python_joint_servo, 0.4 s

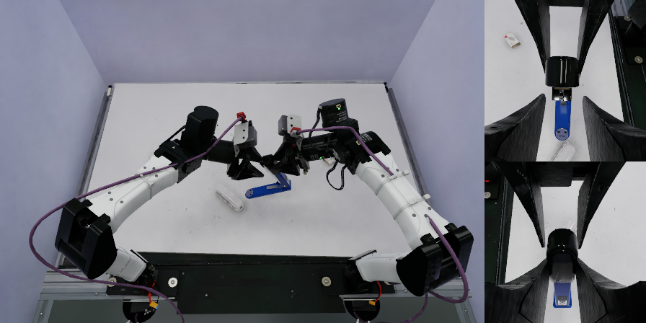R joints 21 76 73 -41 -57 -38, 246 -66 260, 5 92 -39, 100 -6 -1, 30. L joints -35 85 68 -10 54 20, 247 -32 244, -4 -96 -28, -100 3 4, 41. Camera -157 10 951, 51 1 -86, -1 -100 -1
right.servo_j([0.371, 1.330, 1.265, -0.709, -0.992, -0.671])
right.gripper.move(0.030)
left.servo_j([-0.612, 1.490, 1.193, -0.183, 0.934, 0.350])
left.gripper.move(0.041)

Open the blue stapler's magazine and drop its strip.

right.servo_j([0.371, 1.330, 1.265, -0.709, -0.990, -0.670])
right.gripper.move(0.000)
left.servo_j([-0.609, 1.484, 1.205, -0.166, 0.952, 0.351])
